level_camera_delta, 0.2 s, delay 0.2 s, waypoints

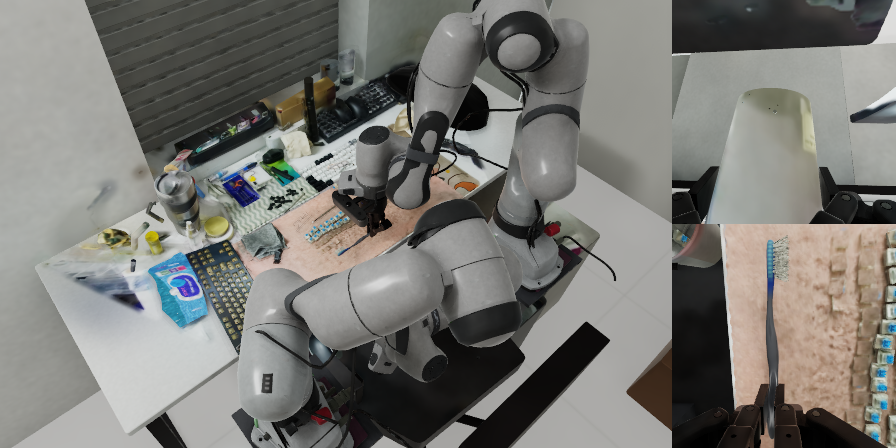R 103 1119 902, 3 100 0, -62 2 78, 9. L 52 1217 705, -46 53 71, -83 2 -56, 80. Camera 1176, 0 77 64, 100 0 0

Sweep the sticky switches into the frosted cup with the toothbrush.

R520504552500498504491 L495400492499499502459
